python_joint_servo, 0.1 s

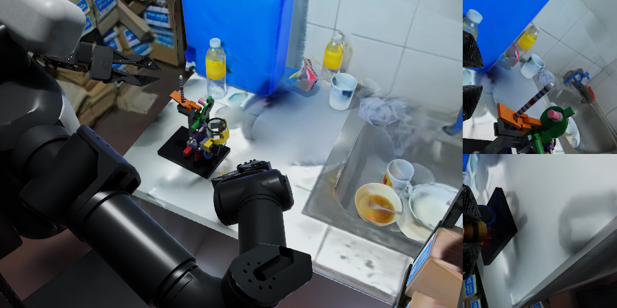R joints -30 -82 49 -128 131 -28 -29, 363 -173 126, 21 67 -71, -95 32 3, 23. L joints -54 88 -82 -149 31 22 20, 415 132 240, 76 -54 -35, -62 -45 -65, 17. Camera -143 -708 1068, 46 46 -76, 71 -70 0
right.servo_j([-0.523, -1.426, 0.848, -2.226, 2.281, -0.486, -0.500])
right.gripper.move(0.023)
left.servo_j([-0.945, 1.543, -1.434, -2.597, 0.540, 0.383, 0.345])
left.gripper.move(0.017)

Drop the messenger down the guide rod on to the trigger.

right.servo_j([-0.652, -1.375, 0.776, -2.287, 2.230, -0.638, -0.578])
right.gripper.move(0.000)
left.servo_j([-0.946, 1.551, -1.432, -2.614, 0.541, 0.398, 0.353])
